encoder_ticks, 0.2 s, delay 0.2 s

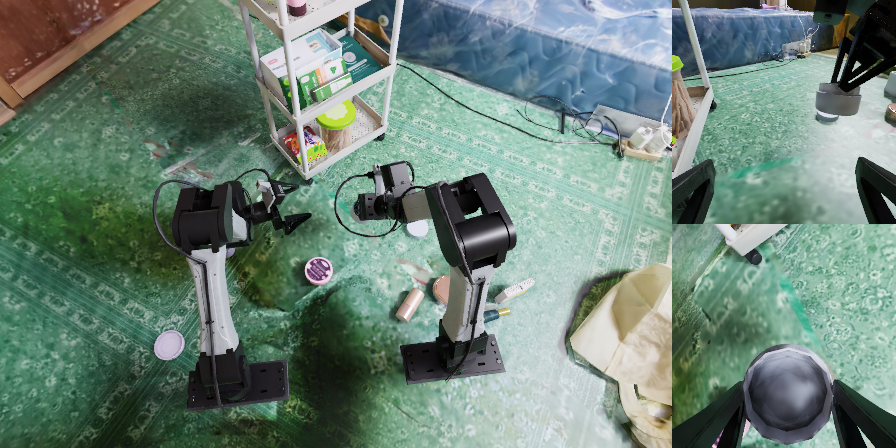R joints 10 112 51 6 -16 13, 409 -108 171, 49 36 -79, 14 -93 -34, 59. L joints 0 146 66 56 73 23, 452 70 167, 27 -96 -12, -96 -27 1, 98. Camera -114 14 1070, 47 -3 -88, -11 -99 -2
2166,3320,2626,2116,1871,2195,59,2047,3710,2795,2688,2877,2309,98

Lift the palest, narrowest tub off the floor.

2093,3200,2456,2175,1810,2241,18,1985,3669,2785,2671,2894,2306,98
